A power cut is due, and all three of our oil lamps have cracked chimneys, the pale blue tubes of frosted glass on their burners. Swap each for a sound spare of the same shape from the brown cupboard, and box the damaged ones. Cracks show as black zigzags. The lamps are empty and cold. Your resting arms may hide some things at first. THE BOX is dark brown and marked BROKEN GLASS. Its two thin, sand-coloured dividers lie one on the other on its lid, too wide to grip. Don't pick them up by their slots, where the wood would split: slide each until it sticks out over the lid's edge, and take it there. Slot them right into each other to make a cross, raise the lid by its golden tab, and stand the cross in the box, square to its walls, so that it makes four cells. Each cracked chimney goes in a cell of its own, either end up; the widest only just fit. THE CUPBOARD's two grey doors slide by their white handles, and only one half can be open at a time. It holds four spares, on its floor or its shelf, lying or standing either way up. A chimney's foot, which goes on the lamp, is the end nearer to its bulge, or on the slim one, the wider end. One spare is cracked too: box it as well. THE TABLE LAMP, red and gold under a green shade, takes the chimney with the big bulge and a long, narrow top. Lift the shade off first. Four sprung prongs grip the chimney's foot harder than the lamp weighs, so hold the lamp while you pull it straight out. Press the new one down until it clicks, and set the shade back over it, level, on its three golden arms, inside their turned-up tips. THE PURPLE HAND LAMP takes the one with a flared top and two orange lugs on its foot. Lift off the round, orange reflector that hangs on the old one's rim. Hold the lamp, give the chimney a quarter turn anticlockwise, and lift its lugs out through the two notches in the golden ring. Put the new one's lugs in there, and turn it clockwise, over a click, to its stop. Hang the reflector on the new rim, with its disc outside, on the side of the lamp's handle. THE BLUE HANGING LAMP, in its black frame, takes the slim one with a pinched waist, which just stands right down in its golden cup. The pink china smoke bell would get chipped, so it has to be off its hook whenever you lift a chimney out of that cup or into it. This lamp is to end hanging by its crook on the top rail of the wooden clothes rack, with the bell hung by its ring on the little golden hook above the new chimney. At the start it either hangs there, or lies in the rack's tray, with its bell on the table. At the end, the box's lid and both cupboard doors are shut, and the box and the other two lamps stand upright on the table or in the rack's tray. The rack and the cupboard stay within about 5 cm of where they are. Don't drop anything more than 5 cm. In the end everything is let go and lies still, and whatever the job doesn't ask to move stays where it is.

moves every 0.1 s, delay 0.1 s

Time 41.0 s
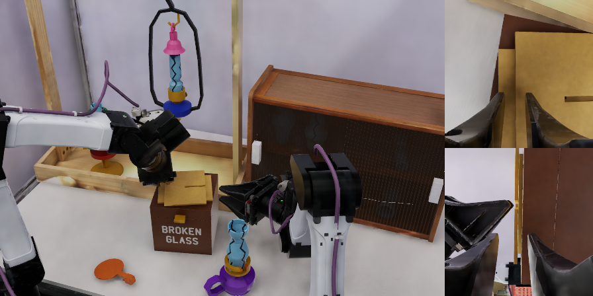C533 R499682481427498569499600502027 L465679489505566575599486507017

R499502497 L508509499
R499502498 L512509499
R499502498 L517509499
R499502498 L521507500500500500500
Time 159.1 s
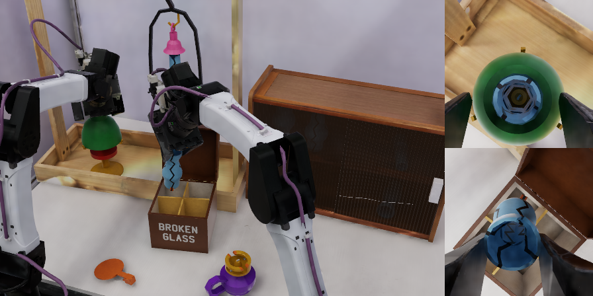C533 R471668494462572558584501554043 L415669550469554578593501536074

R499530504495500497490 L502495503503500499464
R499530504495500498490 L502497502502500499464
R499529504495500498490 L501498501501500500475
R499528504495501498490 L501499500501500500488
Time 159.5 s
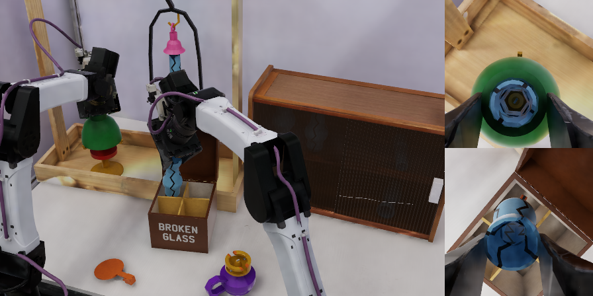C533 R470673495463575555584501554043 L415668551469553579593500536051

R499527504496501498490 L500499500501500500488
R499526505496501498490 L500500500501500500488
R500525505497501498490 L500495500
R500524505497500499490 L500492499
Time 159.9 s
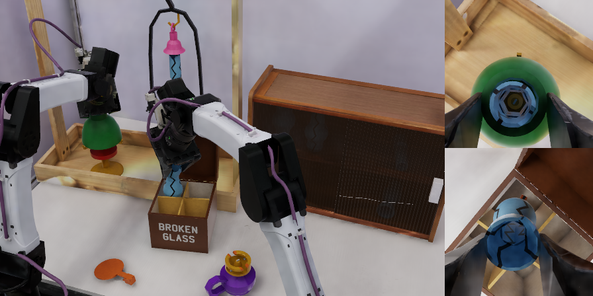C533 R470680496465578552584502554043 L415668551469552580593499536051

R499523505497500499490 L500487499
R499523505497501499490 L499482499
R499525504497500498490 L499477499
R500524505497501498490 L499476498
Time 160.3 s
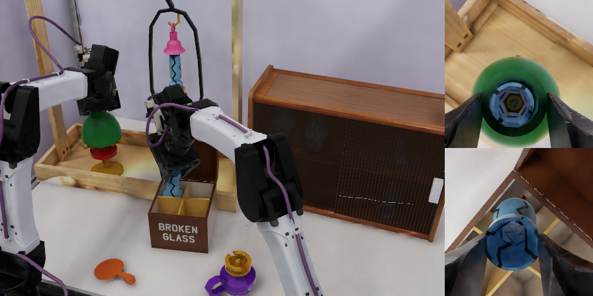C533 R469686496467580550584502554043 L415664552470552580593498536051

R501517504 L499471497
R501510504 L499466496
R501505504 L499460496
R501503504 L498459495497500501490
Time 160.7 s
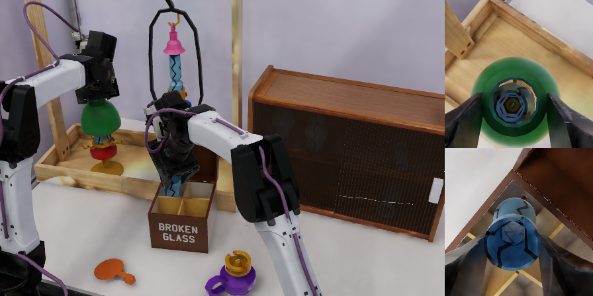C533 R469688496467581549584502554043 L416651553470549582593496536051

R501503504500501501514 L497463493495500502490
R501504504500501501514 L497469491493500502490
R501503503500500501513 L497475490492500503490
R500504501 L497479489492500503490
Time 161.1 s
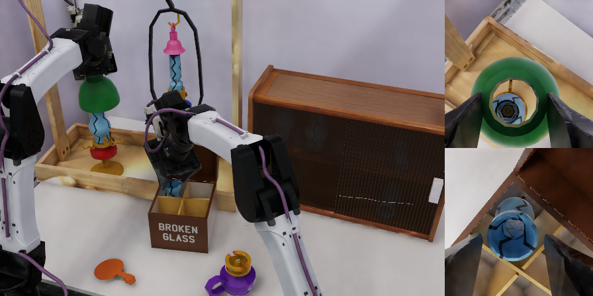C533 R469688497467580550584502554056 L416638554471548583593495536051

R502496498 L492484484493499503490
R504488496 L486488479493498503490
R505480494 L478494469494496503490
R507477492 L471495461496494502490
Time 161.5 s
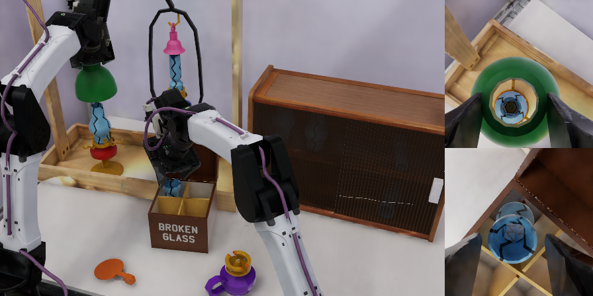C533 R468684498465579551584502554056 L415633552470550581593497536051

R508483490497500498500 L469493460498494502490
R508491489496500497500 L466494455499493501490
R508498490495500497500 L467496456501492501490
R507501491496500497500 L468505457500492501490
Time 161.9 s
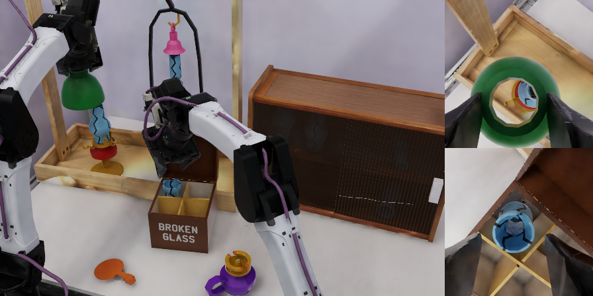C533 R468679498465578552584502554056 L406635539465553577591501541051

R506503492496500498500 L470514462500492501490
R506505493496500498500 L471518468501492500490
R506505493496500498500 L472522470502492499490
R505505494497500498500 L472524473502492498490
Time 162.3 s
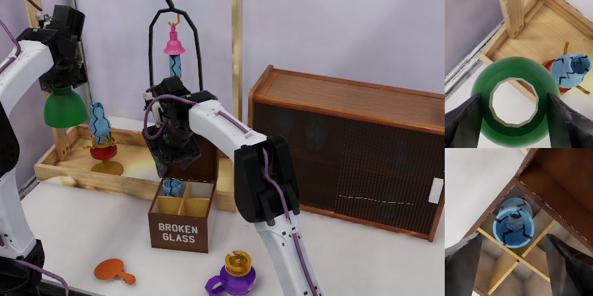C533 R469679497466580550584502554056 L398643528461556573589503545051

R504503496 L473524475503492498490
R503502498 L474524477503493497490
R502502499 L482516484503495497490
R502501499 L483517484503495497490
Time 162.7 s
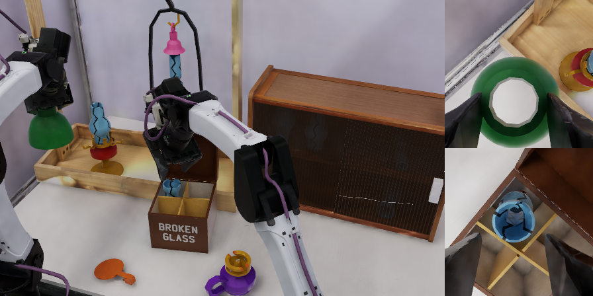C533 R469680496467580549584502554056 L390651521456557570586504551051

L482518484504495496490
L478527478503495496490
L481520482502495497490
R500498500 L482518483504495497490
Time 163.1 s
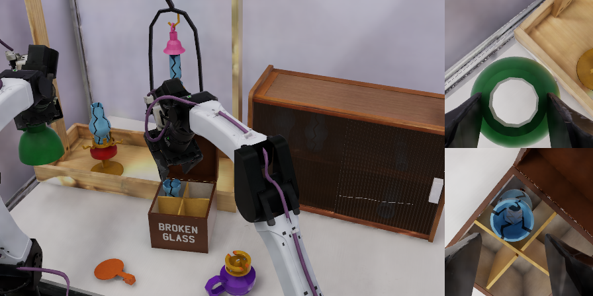C533 R470681496467581548584502554056 L383659515454558567583502555051

R499496501 L483518484504496498490
R499496501 L478526478503495498490
R499495501 L481519481502495498490
R499495501 L483518482503496500490
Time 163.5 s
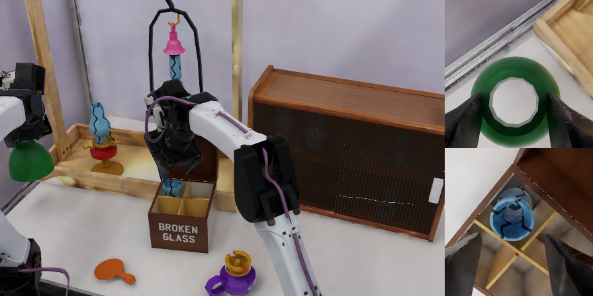C533 R470681495467581548584502554056 L377666509451558565580500560051

R499496501 L484520482504496501490
R499496501 L479528476504495501490
R499496501 L483520481503496501490
R499496501 L485519483503496502490
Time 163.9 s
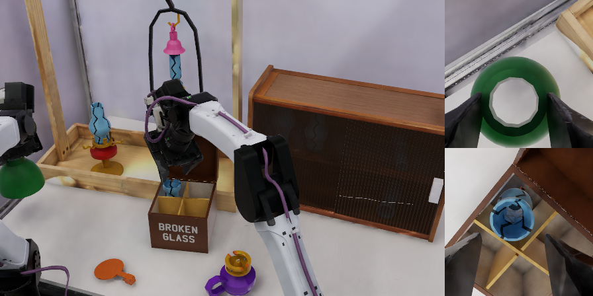C533 R470681495467581548584502554056 L371674501446556563576499565051

R499496501 L487521485504497504490
R499496501 L487525483503496504490
R499496501 L489528486502497503490
R499496501 L493522494502498502490
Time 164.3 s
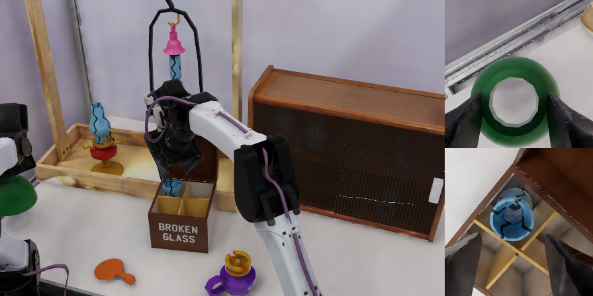C533 R470681496467581548584502554056 L368682496444555562574500567051

R499496501 L495520499503498502490
R499496501 L496517499502499502490
R500496500 L497515500
R500496501 L497513500
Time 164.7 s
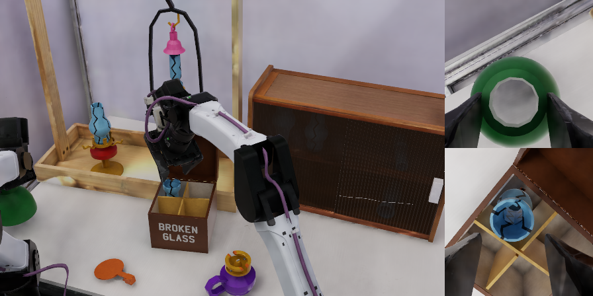C533 R470681496467581548584502554056 L368687496443553563574499567051

R500497500 L497513500
R500497500 L497513499
R500497500 L497513498
R500498500 L497513498
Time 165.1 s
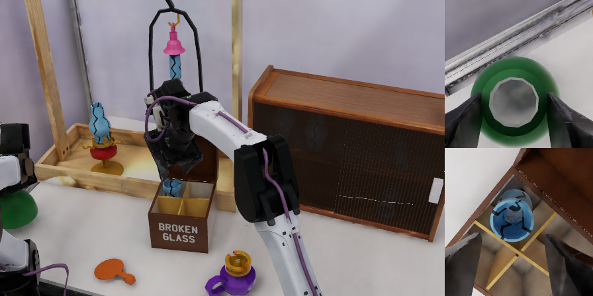C533 R470680496467581549584502554056 L368690497443552563574499567051

L497513497
L497511497
L498508497
L498505497
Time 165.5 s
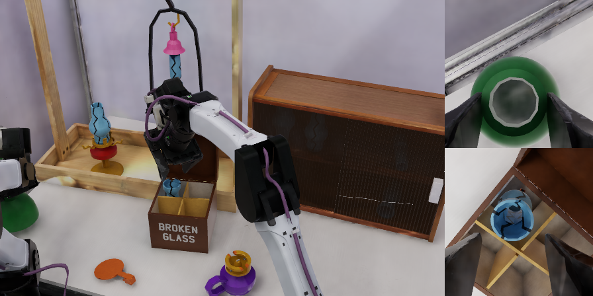C533 R470680496467581549584502554056 L368692497443552564574499567051

L498505497
L498505496
L498506496
L498505496
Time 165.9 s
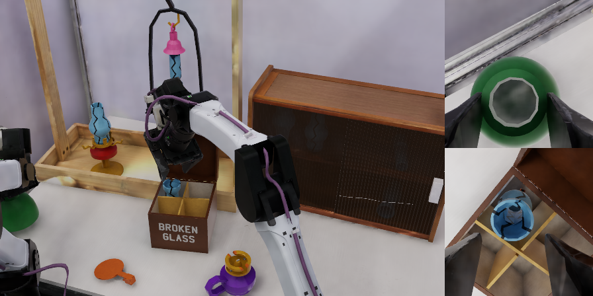C533 R470680496467581549584502554056 L368692497443552564574499567051

L498504497
L498501498
hold
hold
